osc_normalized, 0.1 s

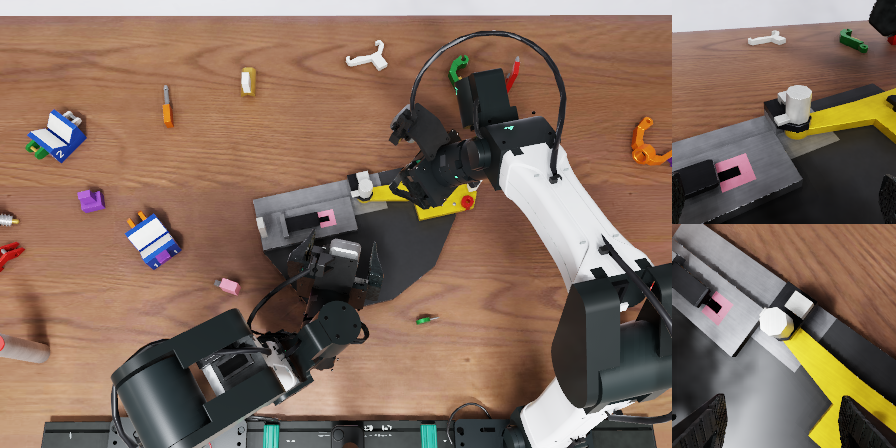R 382 -85 126, 18 52 -84, 75 -62 -23, 55. L 291 12 79, 94 -21 -26, -22 -98 0, 94. Camera 41 24 908, 32 0 -95, 0 -100 0

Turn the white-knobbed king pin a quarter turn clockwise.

[0.003, 0.034, -0.021, -0.042, 0.003, 0.029, 0.01, 0.003, 0.000, 0.000, 0.000, 0.000, 0.000, -1.00]
